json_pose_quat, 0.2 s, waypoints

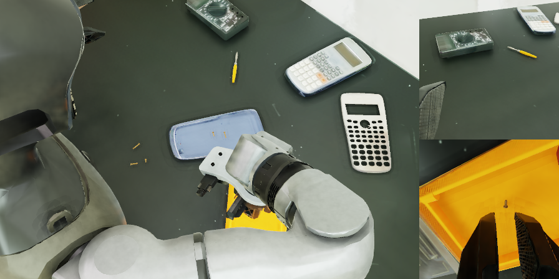R 224 -114 23, -2 -1 -100, 97 24 -2, 12. L 231 274 151, 88 -39 -28, -38 -92 8, 82. Camera 9 -247 695, 33 35 -88, 73 -68 0
{"right": {"position": [0.224, -0.114, 0.023], "rotation": [0.003, -0.615, -0.789, 0.011], "gripper": 0.012}, "left": {"position": [0.231, 0.274, 0.151], "rotation": [0.147, 0.789, -0.133, 0.582], "gripper": 0.082}}

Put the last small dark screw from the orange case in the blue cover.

{"right": {"position": [0.224, -0.109, 0.020], "rotation": [0.006, -0.623, -0.782, 0.005]}, "left": {"rotation": [0.148, 0.788, -0.134, 0.582]}}
